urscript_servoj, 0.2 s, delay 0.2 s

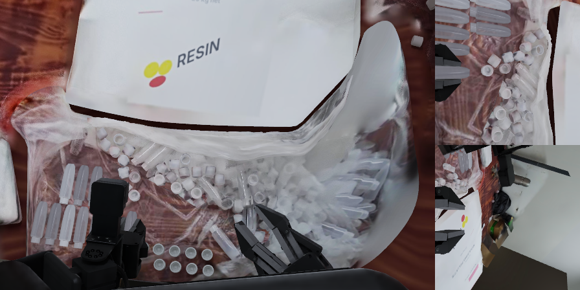R joints 40 -32 28 -111 20 -25 -16, 229 -50 195, 82 57 -1, 54 -77 34, 29. L joints 21 35 -28 -124 56 49 46, 252 147 31, 46 -9 -89, -19 -98 0, 18. Camera 151 6 915, 26 -2 -97, -7 -100 0
servoj([0.6984, -0.5549, 0.4972, -1.9443, 0.3482, -0.4370, -0.2707]) # right
rq_move(185) # right
servoj([0.3610, 0.6135, -0.4848, -2.1602, 0.9792, 0.8471, 0.8031]) # left
rq_move(212) # left

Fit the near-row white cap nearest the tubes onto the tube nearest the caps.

rq_move(183) # right
servoj([0.3526, 0.6093, -0.5040, -2.1213, 0.9508, 0.8196, 0.7720]) # left
rq_move(246) # left
